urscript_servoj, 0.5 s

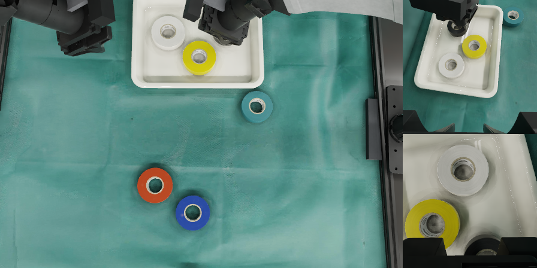R joints -25 121 85 -32 -7 -16, 202 -73 29, 8 39 -92, 98 -18 0, 18. L joints 25 76 62 -41 9 17, 135 184 156, 13 -56 -82, -99 -16 -5, 41. Camera -155 8 797, 17 -3 -98, 1 -100 4
servoj([-0.4369, 2.1032, 1.4876, -0.5609, -0.1174, -0.2825]) # right
rq_move(193) # right
servoj([0.4344, 1.3325, 1.0763, -0.7104, 0.1500, 0.2963]) # left
rq_move(115) # left

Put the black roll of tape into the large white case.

servoj([-0.4418, 2.0968, 1.4736, -0.5537, -0.1297, -0.2883]) # right
rq_move(255) # right
rq_move(111) # left
